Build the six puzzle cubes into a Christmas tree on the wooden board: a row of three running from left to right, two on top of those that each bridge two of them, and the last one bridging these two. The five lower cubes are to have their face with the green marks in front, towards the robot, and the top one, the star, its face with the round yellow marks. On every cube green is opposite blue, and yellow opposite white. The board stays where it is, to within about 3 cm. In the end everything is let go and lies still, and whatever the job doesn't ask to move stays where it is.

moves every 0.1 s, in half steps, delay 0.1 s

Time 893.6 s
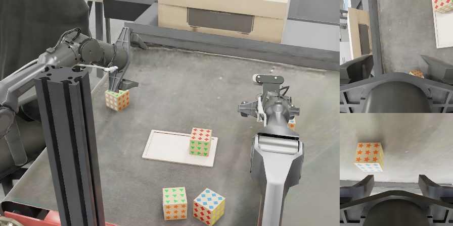C537 R570710529509565576401500512086 L482666521552557563477581445085

R496374496522498495500 L504506508
R496376496522498495500 L503508510
R496376496522500497500 L503508510
R496374496522500495500 L503506510
R494376496522500497500 L504506508
R496376496522500497500 L504506508
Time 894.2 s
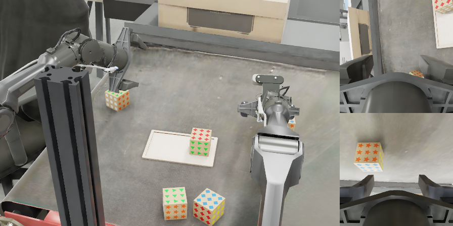C537 R570710529508565576401500511086 L482667521552557563478580445085

R498374496522498495500 L504506508
R498374496522498495500 L503504510
R498376496522498495500 L503504510
R496376496522500497500 L504504508
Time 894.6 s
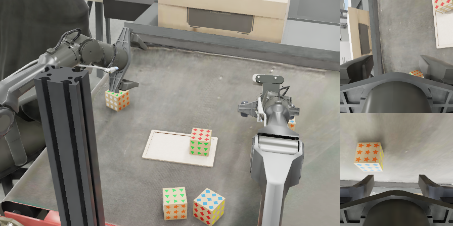C537 R570710529508565576401500511086 L482667522552557563478581445085

R516370493526498495500 L502502506
R541364488530498496500 L502502504
R561384485530498494500 L502502504
R577404482530500494500 L502502504
